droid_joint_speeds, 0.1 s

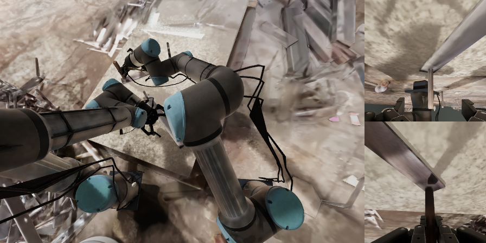R joints 121 -34 66 -160 -55 -37, 622 405 91, 13 76 -64, -99 17 -1, 17. L joints 72 -79 137 -124 -151 117, 279 112 93, -45 -77 -45, 86 -50 0, 88. Camera 60 -7 758, 37 6 -93, 6 -100 -5

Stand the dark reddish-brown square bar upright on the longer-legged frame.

[0.00, 0.01, 0.00, -0.02, 0.00, 0.00, 1.00, 0.00, 0.00, 0.00, 0.00, 0.00, 0.00, 0.00]
